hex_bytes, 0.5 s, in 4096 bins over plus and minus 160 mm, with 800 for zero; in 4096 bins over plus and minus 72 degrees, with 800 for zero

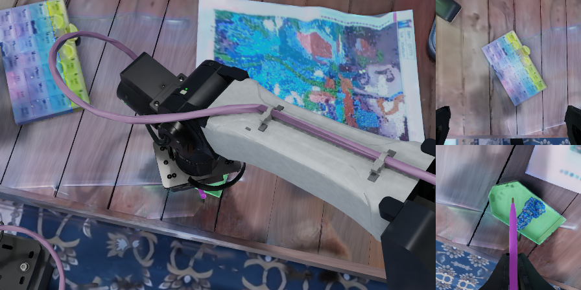R 17 643 182, 0 100 0, 96 0 27, 6. L -280 400 349, 11 89 44, 98 -2 -21, 90. Camera 717, 7 94 33, 100 -8 0

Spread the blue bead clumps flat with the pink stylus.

8057EC8008078087F2FFF800800800800800800000
